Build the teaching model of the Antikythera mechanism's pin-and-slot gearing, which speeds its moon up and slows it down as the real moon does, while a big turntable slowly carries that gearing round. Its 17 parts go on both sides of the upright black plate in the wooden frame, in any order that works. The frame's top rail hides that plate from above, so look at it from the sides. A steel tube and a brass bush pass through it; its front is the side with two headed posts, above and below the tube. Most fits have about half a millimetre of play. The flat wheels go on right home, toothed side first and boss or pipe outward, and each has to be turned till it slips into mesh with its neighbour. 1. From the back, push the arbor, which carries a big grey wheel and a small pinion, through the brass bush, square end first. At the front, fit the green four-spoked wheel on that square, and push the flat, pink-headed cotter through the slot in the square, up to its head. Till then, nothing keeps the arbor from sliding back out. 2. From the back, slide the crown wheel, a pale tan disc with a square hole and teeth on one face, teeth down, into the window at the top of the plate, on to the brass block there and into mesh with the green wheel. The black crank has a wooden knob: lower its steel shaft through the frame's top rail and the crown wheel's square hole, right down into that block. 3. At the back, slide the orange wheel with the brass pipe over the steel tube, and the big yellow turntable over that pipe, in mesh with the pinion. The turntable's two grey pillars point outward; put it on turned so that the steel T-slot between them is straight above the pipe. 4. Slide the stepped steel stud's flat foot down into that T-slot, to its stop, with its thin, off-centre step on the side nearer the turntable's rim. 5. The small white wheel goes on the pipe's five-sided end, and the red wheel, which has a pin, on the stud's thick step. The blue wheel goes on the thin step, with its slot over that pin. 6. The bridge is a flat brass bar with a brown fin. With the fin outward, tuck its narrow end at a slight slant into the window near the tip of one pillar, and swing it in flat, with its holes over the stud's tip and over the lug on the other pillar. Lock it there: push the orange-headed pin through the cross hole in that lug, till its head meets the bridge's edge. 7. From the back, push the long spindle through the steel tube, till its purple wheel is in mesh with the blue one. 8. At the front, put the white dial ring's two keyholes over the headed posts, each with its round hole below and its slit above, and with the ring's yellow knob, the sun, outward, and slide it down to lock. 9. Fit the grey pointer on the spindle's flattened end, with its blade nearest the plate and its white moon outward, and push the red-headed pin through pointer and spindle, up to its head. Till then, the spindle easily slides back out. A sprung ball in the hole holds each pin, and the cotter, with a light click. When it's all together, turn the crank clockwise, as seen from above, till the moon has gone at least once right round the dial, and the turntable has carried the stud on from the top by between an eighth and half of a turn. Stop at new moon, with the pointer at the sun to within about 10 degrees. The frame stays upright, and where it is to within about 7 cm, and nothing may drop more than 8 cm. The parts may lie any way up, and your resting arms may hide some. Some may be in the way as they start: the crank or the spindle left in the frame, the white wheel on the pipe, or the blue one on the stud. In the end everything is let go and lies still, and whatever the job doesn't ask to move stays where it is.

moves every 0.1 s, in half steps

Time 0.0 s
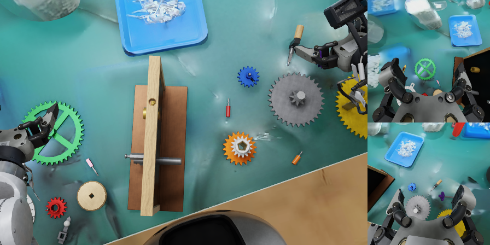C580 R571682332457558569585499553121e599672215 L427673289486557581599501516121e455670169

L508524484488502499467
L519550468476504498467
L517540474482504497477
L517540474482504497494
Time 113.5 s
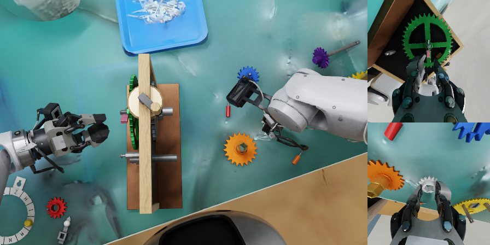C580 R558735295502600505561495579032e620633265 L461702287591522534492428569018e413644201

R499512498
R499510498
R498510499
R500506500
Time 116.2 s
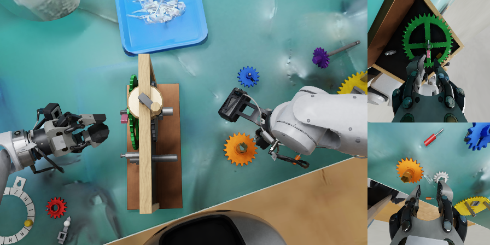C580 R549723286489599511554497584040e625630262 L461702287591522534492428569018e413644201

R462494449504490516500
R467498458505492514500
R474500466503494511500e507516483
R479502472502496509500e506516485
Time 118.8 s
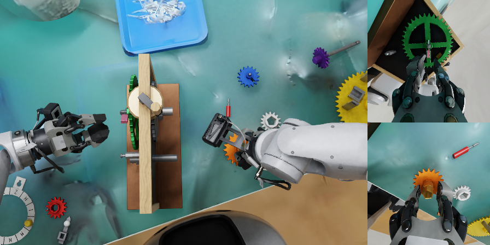C580 R538734278477596514549499587040e622638260 L461702287591522534492428569018e413644201

R498510499
R500508500
R498504499498500499460
R498502499498500499460
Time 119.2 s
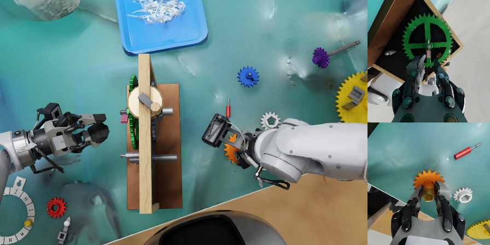C580 R538735278477596514549499587027e622638260 L461702287591522534492428569018e413644201

R500500500500500500472
R500500500500500500474
R500500500500500500474
R500500500500500500474
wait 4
R500474500
R500448500
R489438503494506515490
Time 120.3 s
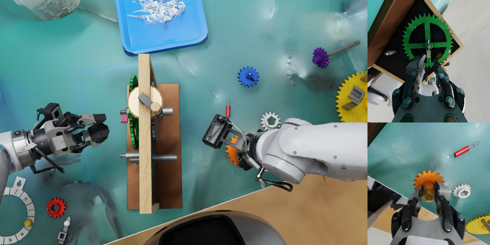C580 R537730276475596512549502587027e623637260 L461702287591522534492428569018e413644201

R478442505490514530490
R482460504487516534490
R484476498486516531490
R484484498486516531490
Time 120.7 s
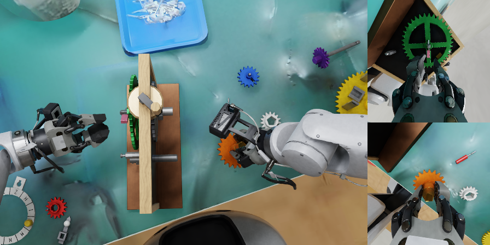C580 R532722276454589506555523581027e630633255 L461702287591522534492428569018e413644201

R484486498486516531490
R486486498484516531490
R485486500484516531490
R485486500486516531490
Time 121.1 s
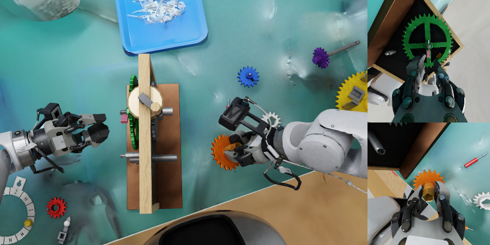C580 R528719275435576502555545571027e633632251 L461702287591522534492428569018e413644201

R484488498486516531490e513508474
R484488498486516531490e509512475
R482488497483516533490
R483488495483516533490
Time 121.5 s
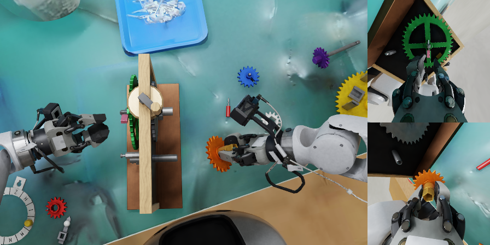C580 R524717273419559503549564559027e635634248 L461702287591522534492428569018e413644201

R480486497484516531490
R481486495484516531490
R478486496485516533490
R479488494485514533490
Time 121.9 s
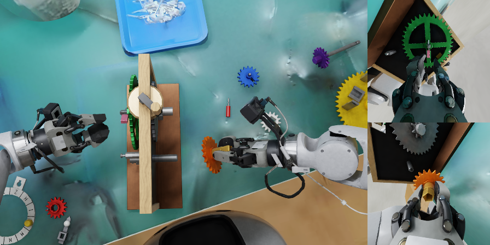C580 R520714272408539507537581546027e634638245 L461702287591522534492428569018e413644201

R479488494483514533490
R478486496483516533490
R478486496485516533490
R477486494485514533490
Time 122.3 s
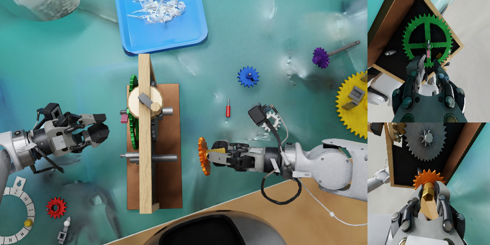C580 R516711271402517514521592533027e630645243 L461702287591522534492428569018e413644201

R476486496483514533490
R470484496483516533490
R468486498486514529490e467550469
R474490495491508520490e476538473
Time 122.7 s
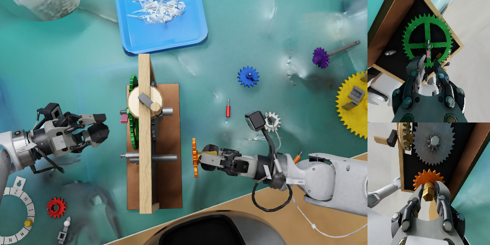C580 R511709270402499521504597523027e625652240 L461702287591522534492428569018e413644201

R479494501495506511490
R481496503
R481494503
R484494504
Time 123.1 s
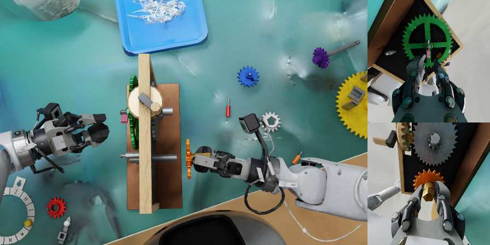C580 R507709269403496523501598521027e622655238 L461702287591522534492428569018e413644201

R484494506501502502490
R484494506
R484494506499500504490
R488494505
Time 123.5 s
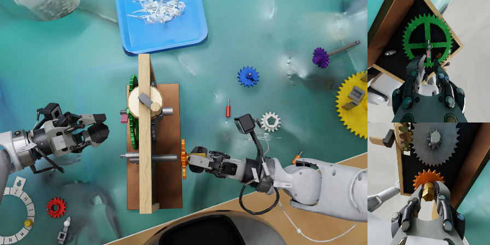C580 R505709269403495523500598520027e621657238 L461702287591522534492428569018e413644201

R494492507e498506491
R497494503e501504490
R499496504
R499496502
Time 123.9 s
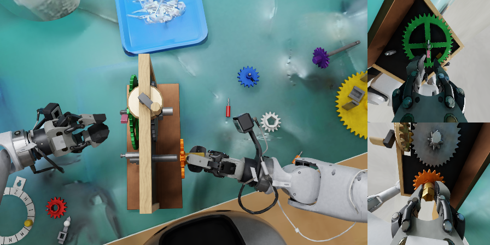C580 R504708269403495523500598520027e621658237 L461702287591522534492428569018e413644201

R499496504
R499496504
R499496504
R499496504
R499496504
R499496502
hold
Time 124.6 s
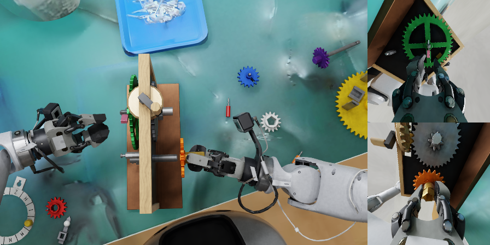C580 R504708270403495523499598520027e621658237 L461702287591522534492428569018e413644201

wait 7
R500500500502500499490
hold
hold
R496500501
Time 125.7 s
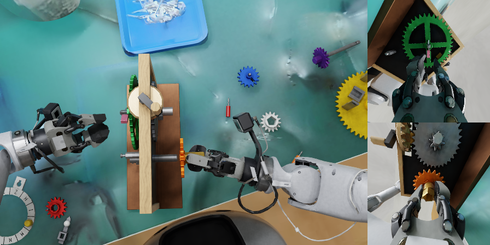C580 R504708270403495523500598521027e621658237 L461702287591522534492428569018e413644201

R491500502
R487498501
R489498501
R489498501
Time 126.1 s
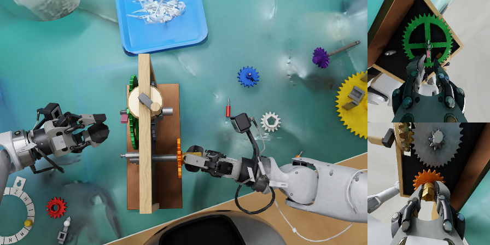C580 R503708270403495524500598521027e620658236 L461702287591522534492428569018e413644201

R489500501
R491500502e494508492
R496502501e496506491
hold
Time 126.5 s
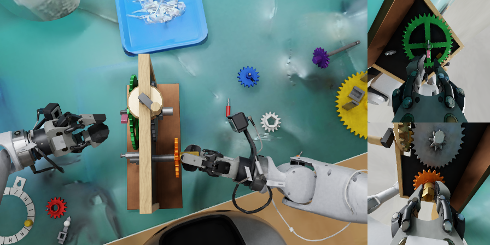C580 R501708270403495523500598521027e619659236 L461702287591522534492428569018e413644201

hold
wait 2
R490502499
R480502499
R473500499
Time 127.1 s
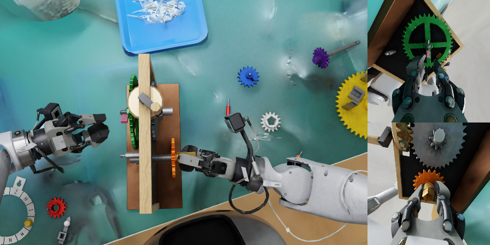C580 R499708270403494524500598521027e617660235 L461702287591522534492428569018e413644201

R471500499
R471500499
R473502499
R484502500
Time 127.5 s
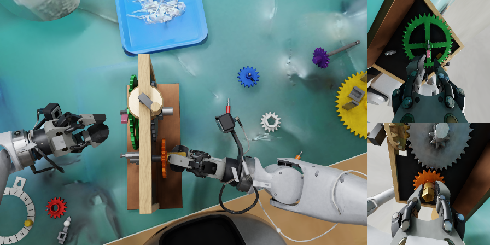C580 R494708269403494523500598521027e614662235 L461702287591522534492428569018e413644201

R486502498
R485502500e490510491
R486502498e490510491
R490502499
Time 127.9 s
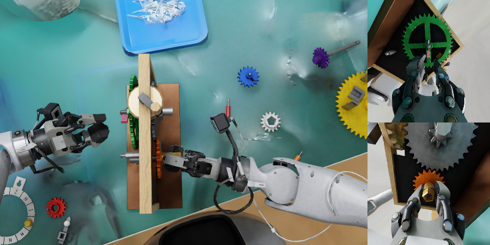C580 R492708269403494523500598521027e613663234 L461702287591522534492428569018e413644201

R492502500
R490502499
R490502499
R490502499
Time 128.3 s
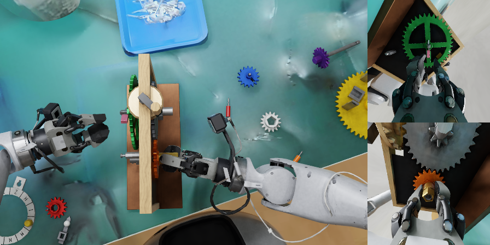C580 R490708269403494524499598521027e612664234 L461702287591522534492428569018e413644201

R490502499
R494502500
R496502501
R496502501
R496502501
R496502501
R496502499
R496502499
R496502501
R496502501
R496502501
R496502499
R496502499
R496502501
R498502499500500500514
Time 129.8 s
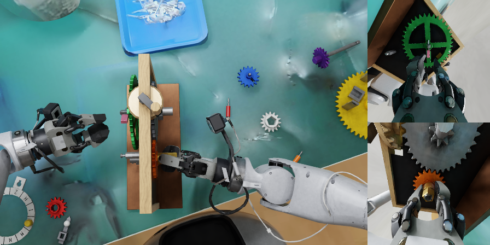C580 R489708269403494524499598521027e611664234 L461702287591522534492428569018e413644201

R498502499500500500510
R498502499500500500508
hold
R526500496
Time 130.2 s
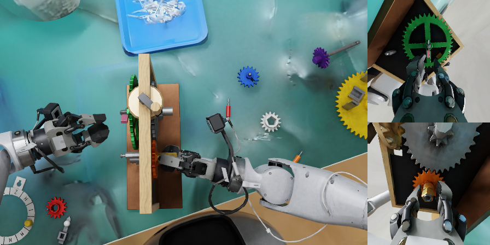C580 R490708269403494524499598521036e612664234 L461702287591522534492428569018e413644201

R553500495
R572504500496502491500
R576500510491504485500
R577494512492506483500
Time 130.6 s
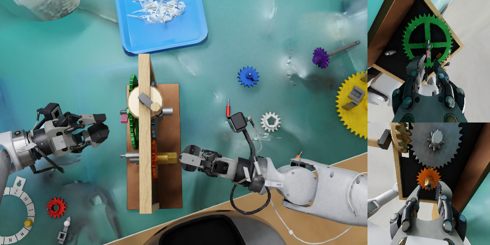C580 R503707270403500526505598518036e622658234 L461702287591522534492428569018e413644201

R552498507495504488500e544468491
R551496509493504486500e544462491
R562494514489506480500
R575490520487506478500
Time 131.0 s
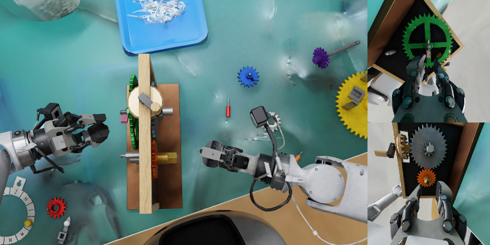C580 R514707273405513529517598511036e631649233 L461702287591522534492428569018e413644201

R547494510493502486500
R547496510493502486512
R560496514489506480512
R571494521488506476508
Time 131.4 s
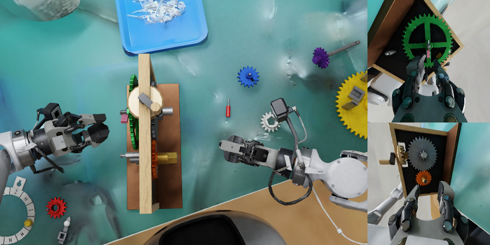C580 R525706276409527531529596503047e639638235 L461702287591522534492428569018e413644201

R571494521488506476500
R573496521488506476500
R571496521490506477500
R571498521490506477500
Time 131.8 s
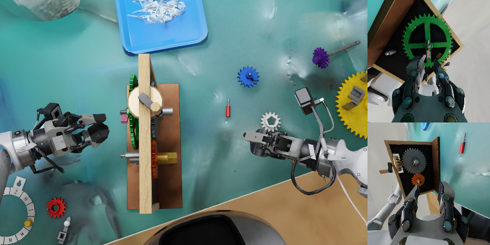C580 R539705280416544532544589493047e644624236 L461702287591522534492428569018e413644201

R571500521488506476500
R571500523490506477500
R571500523490506477500
R572502523488506476500
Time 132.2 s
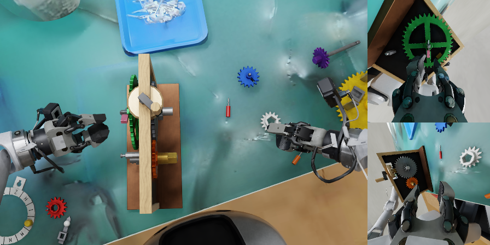C580 R553706284426560530557580482047e647612237 L461702287591522534492428569018e413644201

R568500524490506477500
R570502527490506477500
R570504525488506476500
R570504527490508477500
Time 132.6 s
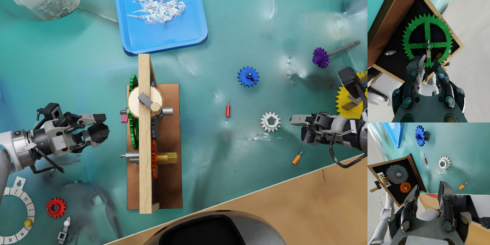C580 R567707288438574527569567473047e647603237 L461702287591522534492428569018e413644201

R570504527490508477500
R572506525488508476500
R571506527489506479500
R570508527489506479500
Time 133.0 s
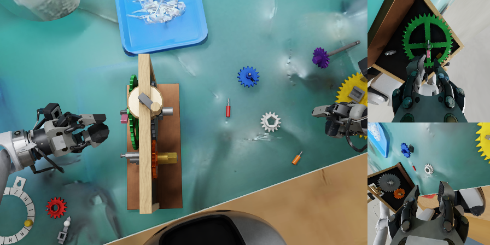C580 R581709292453585522577552464047e647600237 L461702287591522534492428569018e413644201

R571512527490508477500
R567510528489508479500e498498508
R566512526489508479500e498506508
R571518521488508476500
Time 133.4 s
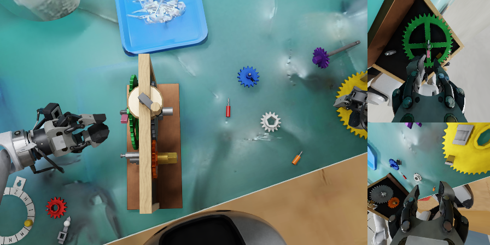C580 R595712297469593517582536456047e647600238 L461702287591522534492428569018e413644201

R568520518487508478500
R564520525489508480500
R564522525489508479500
R564522525489508479500
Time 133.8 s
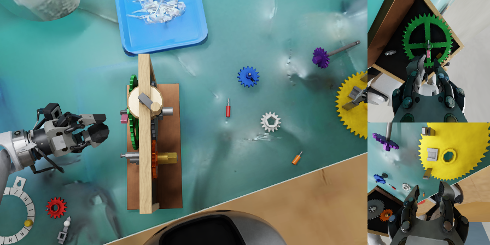C580 R609716300486599509585517450047e647608238 L461702287591522534492428569018e413644201

R556522523490508483500
R548522523491508485500
R537520518493506488500
R527516515494504490500
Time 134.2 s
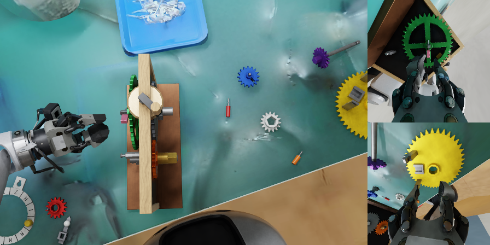C580 R619720303497600503584504446047e645617239 L461702287591522534492428569018e413644201

R522514512496504493500
R511516507
R506518502
R502518499
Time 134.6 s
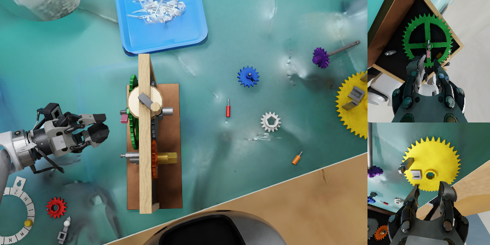C580 R622723305500600502583501444047e644621240 L461702287591522534492428569018e413644201

R504516499499500498500
R502514501
R500514500
R502514499
